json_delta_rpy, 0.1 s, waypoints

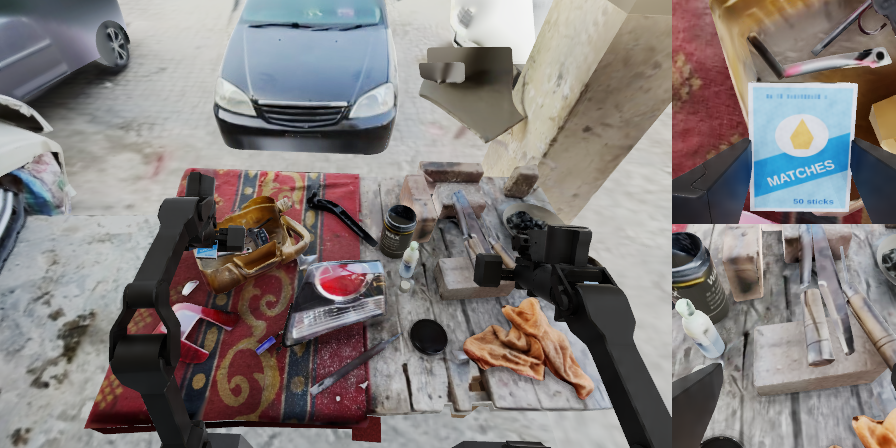R 349 -313 266, 75 0 -66, -1 -100 -1, 86. L 447 371 163, 37 21 -90, 13 -98 -17, 45. Camera -69 56 851, 66 -1 -75, 2 -100 3

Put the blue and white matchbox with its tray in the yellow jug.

{"right": {"position": {"x": -0.1, "y": -0.2, "z": 0.4}, "rotation": {"roll": -0.1, "pitch": -0.1, "yaw": 0.0}}, "left": {"position": {"x": 59.0, "y": -7.6, "z": -37.5}, "rotation": {"roll": 0.9, "pitch": 0.4, "yaw": -0.5}, "grip": 0.48}}
